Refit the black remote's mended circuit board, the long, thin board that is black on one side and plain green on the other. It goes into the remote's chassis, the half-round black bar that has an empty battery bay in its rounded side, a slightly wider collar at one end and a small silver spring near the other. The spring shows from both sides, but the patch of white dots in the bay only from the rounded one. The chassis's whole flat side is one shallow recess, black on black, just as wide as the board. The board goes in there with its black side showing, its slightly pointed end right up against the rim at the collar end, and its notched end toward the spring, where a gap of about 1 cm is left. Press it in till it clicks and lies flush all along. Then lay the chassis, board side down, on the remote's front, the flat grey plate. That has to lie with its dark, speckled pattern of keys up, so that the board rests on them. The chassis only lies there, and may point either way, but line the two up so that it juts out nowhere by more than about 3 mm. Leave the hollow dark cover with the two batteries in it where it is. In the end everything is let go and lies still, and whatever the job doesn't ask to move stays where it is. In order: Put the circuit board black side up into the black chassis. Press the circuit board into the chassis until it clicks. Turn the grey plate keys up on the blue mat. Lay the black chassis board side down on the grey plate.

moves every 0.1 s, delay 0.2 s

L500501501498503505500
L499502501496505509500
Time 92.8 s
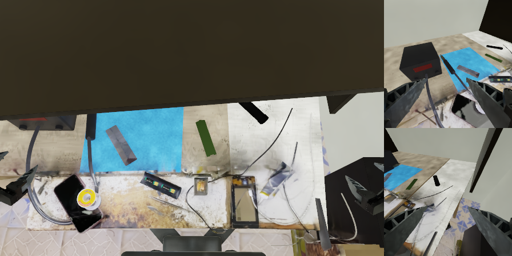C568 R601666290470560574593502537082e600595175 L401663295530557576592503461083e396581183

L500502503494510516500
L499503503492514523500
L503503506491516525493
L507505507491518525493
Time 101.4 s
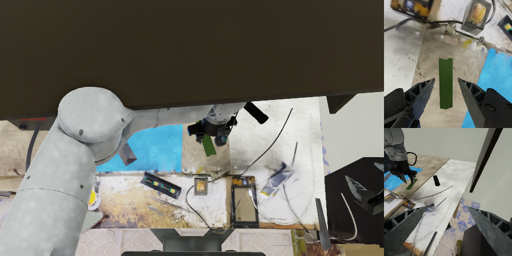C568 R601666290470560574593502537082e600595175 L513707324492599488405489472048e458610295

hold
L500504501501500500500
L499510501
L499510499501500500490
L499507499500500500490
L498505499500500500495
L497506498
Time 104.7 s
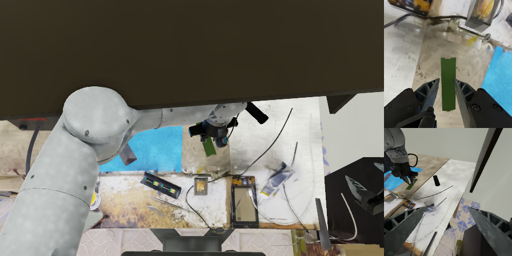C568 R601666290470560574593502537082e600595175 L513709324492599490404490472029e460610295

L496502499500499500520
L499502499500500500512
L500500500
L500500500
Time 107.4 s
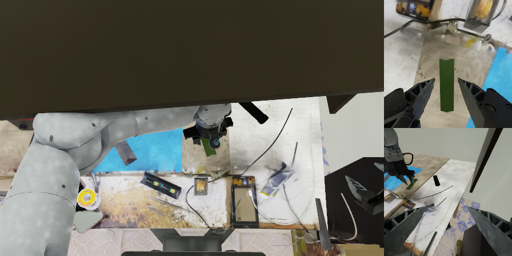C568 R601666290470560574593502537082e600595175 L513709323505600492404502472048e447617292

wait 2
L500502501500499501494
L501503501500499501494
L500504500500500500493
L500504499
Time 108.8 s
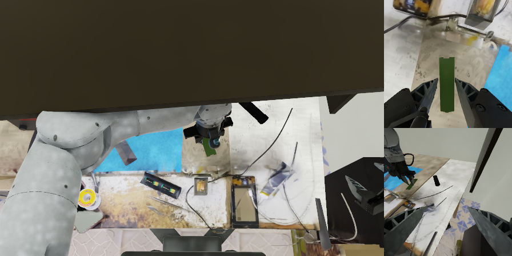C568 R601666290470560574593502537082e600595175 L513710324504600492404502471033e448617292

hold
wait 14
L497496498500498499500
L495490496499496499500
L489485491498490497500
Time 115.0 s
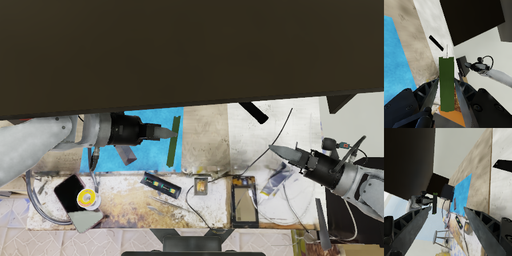C568 R546664304412514546526594521064e619603220 L490659309582556512557423471031e386606246

R452491519492497528500 L516492519490494492500
R444490522491498533493 L520490523488493491500
R444489523490498534493 L520490524488492491500
R451490518492498527494 L518492520491494492500
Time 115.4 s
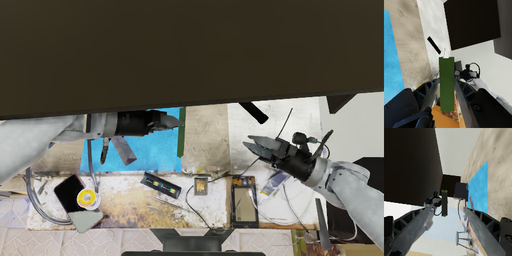C568 R530662310410490543494599510062e609627219 L496657315586550512551415486031e388610251

R457490514495498521500 L515494515492495494500
R465488507497499512500 L508496508496498496500
R469486503499500505500 L503497502
R476487500
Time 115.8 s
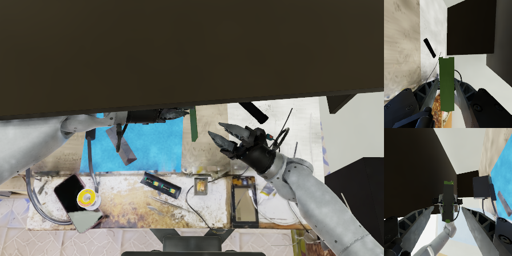C568 R512658316417465543461592499055e594645224 L502655323589543514543410501031e392614256

R481490499 L502499499
R490494499 L502499499
R496497500 Le499495502
Le499495502
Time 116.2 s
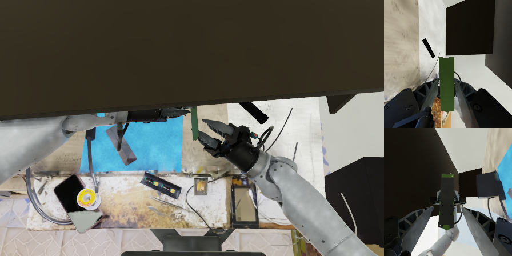C568 R503654316418463543458591498055e590648225 L502654323589542514543410501031e393614257

hold
hold
hold
R499498502
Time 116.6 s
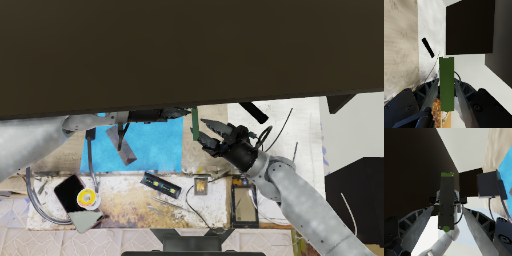C568 R502654316418462543458591498055e589649225 L502654323590542514542409501031e392614257

R499497503
R499497502500500500470
R500498501500500500470
R500499500501500500483
R500499500501500500494
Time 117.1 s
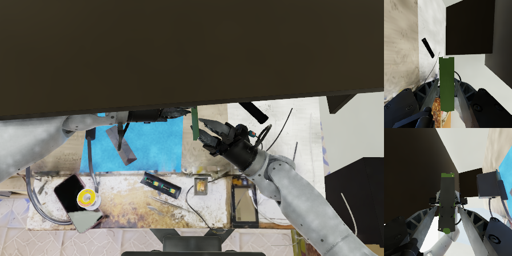C568 R502654316418463543458591498037e589649225 L502654323590542514542409501031e392613257

R500499500500500500495
R500499500500500500495
R501499500500500500505
hold
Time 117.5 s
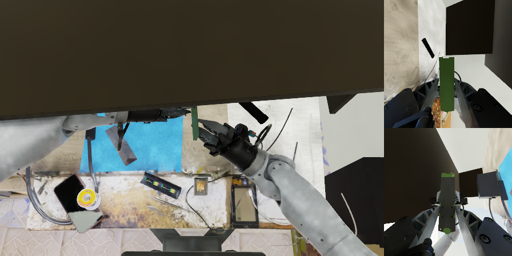C568 R502653316418463543458591498031e589649225 L502654323590542514542409501031e392613257

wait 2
L500500499500500501524
L500500499500500501524
L500499500500500500513
hold
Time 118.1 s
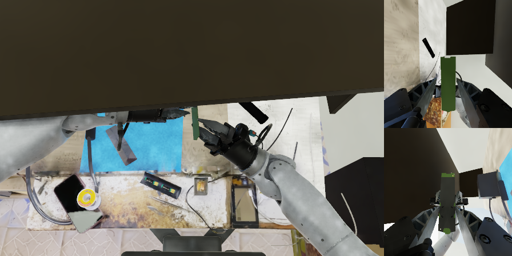C568 R502653317418463543458591499031e589649225 L502654323589543514543410501047e392613257

hold
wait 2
L492496500
L483493499
R504505501502498495500 L471493499499496501500
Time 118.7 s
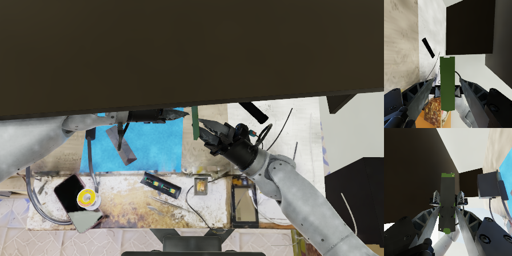C568 R502653317418463543458591498031e590648225 L502654323589543514543410501054e392613256

R508509502504497490500 L463496500498493503500
R518516507508496481500 L458518500494485509500
R524522509511495475500 L458537501490477514500
R530525512512495471500 L459546496489479518500
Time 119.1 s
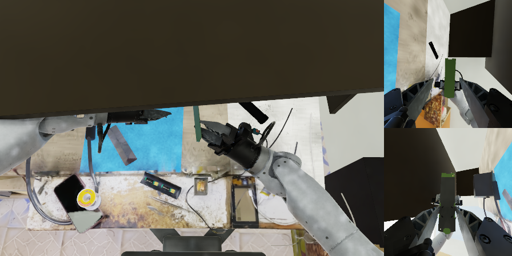C568 R504656316413470538468595501031e593646227 L489653323586546520546411508054e387607250

R531525511513494470500 L459546495489482521500
R532525512513494470500 L459544497490485524500
R531524512513494471500 L460543496489488527500
R530525511513493470500 L463540498489492529500
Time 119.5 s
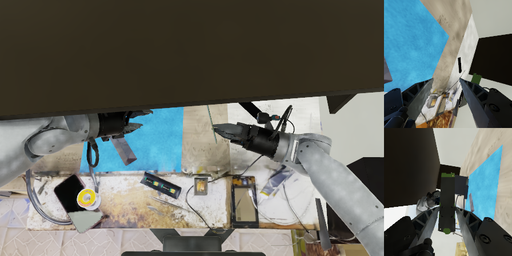C568 R515668319404503527508598517031e601638233 L470672324560572535562431537054e384603244

R531524512513493470500e515476515 L466538500490495530500
R531523512513494471500 L468535502490498530500
R531523512513494470500 L472532501490500528500
R529523511513493470500 L481523502493500520500
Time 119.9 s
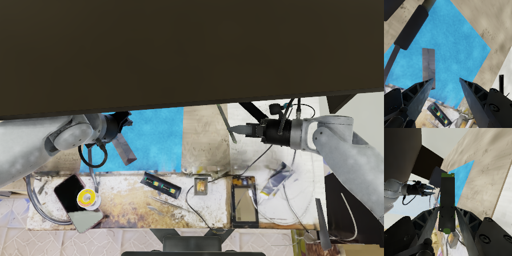C568 R527680323411540522545581536031e607630238 L452690322516595525579472554054e388607251

R528522511513493471500 L489516501495501513500
R528522511512493472500 L495507501498501507500e507498513
R528522510512493471500 L501502501e502494507
R526520510512493473500
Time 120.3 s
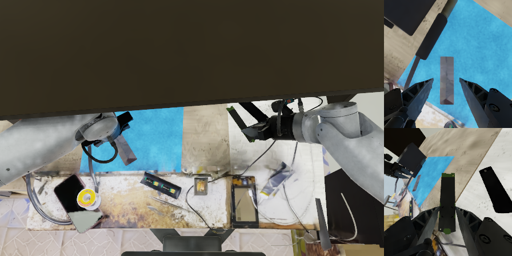C568 R540691327434571525570546554031e610624241 L444698322490598516583500556054e394613261

R523519509511493475500
R517514507508496482500
R508508504505497489500
R503504503503498495500
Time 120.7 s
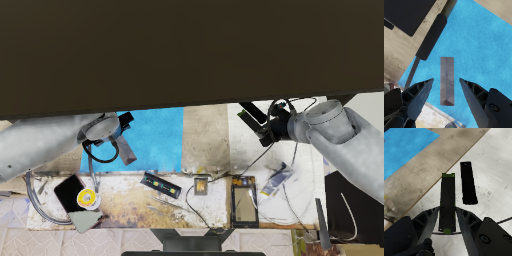C568 R552701330463587533575508565031e611623243 L443698322489598516583501555054e394612262

R499500502
R499498502
R500499502
R500499502
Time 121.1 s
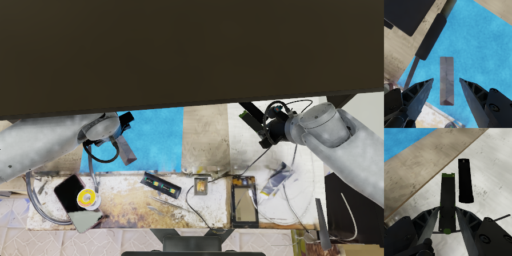C568 R553703331468588535574501567031e611623243 L444699323489598516583500555054e395612262

R500499502
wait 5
R499500506
R499501513
R498502524
R497502532501501501500
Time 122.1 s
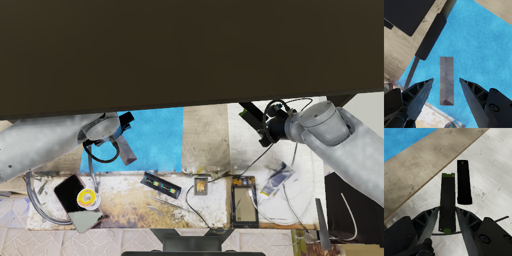C568 R553703333468588535574500567031e610623245 L444699323489598516583500555054e395612262

R496504531
R495507525
R496508518
R497507514
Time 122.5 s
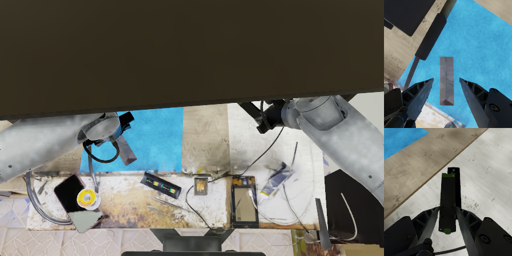C568 R553705344468587536575500567031e605627252 L444699323489598516583500555054e395612262

R498504507
R498501502
hold
hold
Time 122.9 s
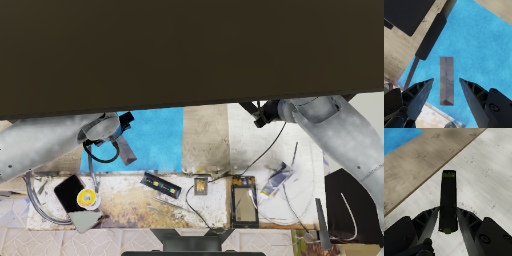C568 R552707348468587536575500566031e602628256 L444699323489598516583500555054e395612262

hold
R500501502
R500501504
R500501503
R499501501
R499502500
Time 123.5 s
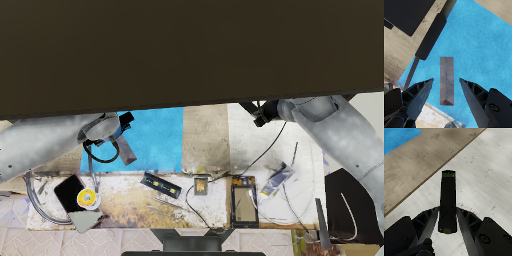C568 R552707349468587536575500566031e601629257 L444699323489598516583500555054e395612262

R500502500
R500501500500500500514
R500501500500500500509
hold
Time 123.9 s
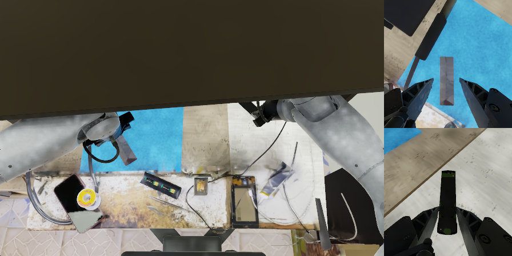C568 R552708350467587536575500566033e601629257 L444699323489598516583500555054e395612262

hold
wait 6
R494497506
R489494512
R490494511501500500478
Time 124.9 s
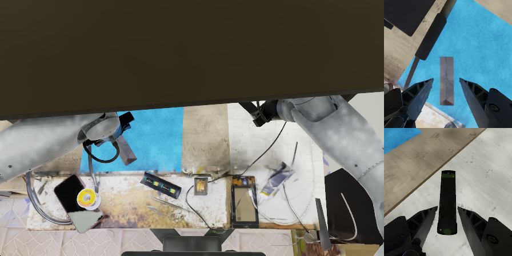C568 R552708350468587536575500566040e601629257 L444699323489598516583500555054e395612262

R496497505501500500478
R501499501500500500489
hold
hold
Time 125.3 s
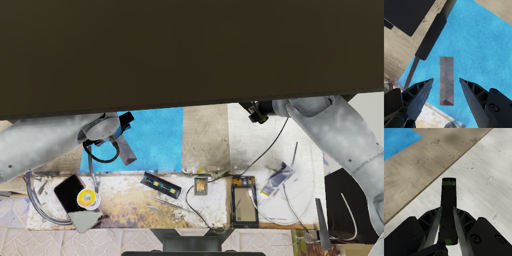C568 R549707352467587537575500567019e599630260 L444699323489598516583500555054e395612262

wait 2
R500501500
R500502500
R500503500
R499504500
R499504499
R499504499
